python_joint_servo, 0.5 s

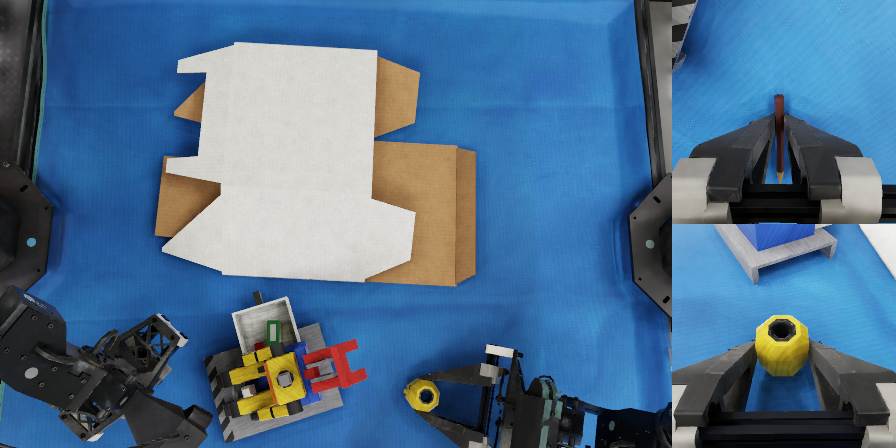R joints 53 30 45 71 -62 -16, -186 -111 25, 17 91 -38, 98 -18 2, 35. L joints -36 6 47 0 35 5, -162 243 14, -2 -3 -100, -76 65 -1, 5. Camera -129 24 789, 20 -2 -98, 1 -100 2
right.servo_j([0.932, 0.526, 0.790, 1.231, -1.079, -0.287])
right.gripper.move(0.035)
left.servo_j([-0.620, 0.097, 0.817, -0.002, 0.619, 0.087])
left.gripper.move(0.005)

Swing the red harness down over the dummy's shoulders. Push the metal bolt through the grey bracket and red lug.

right.servo_j([0.938, 0.517, 0.791, 1.241, -1.070, -0.294])
right.gripper.move(0.050)
left.servo_j([-0.618, 0.090, 0.815, -0.004, 0.626, 0.091])
left.gripper.move(0.022)
